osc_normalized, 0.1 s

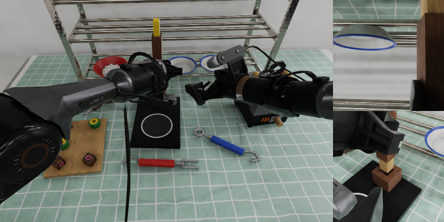R 446 -83 174, 75 51 -42, 56 -83 0, 100. L 528 41 159, 86 -6 -50, 7 100 1, 26. Camera 0 29 528, 69 -2 -72, -3 -100 -1

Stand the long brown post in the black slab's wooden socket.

[0.000, 0.000, 0.000, 0.000, 0.000, 0.000, -1.00, -0.001, 0.003, -0.005, 0.000, 0.000, 0.000, 1.00]
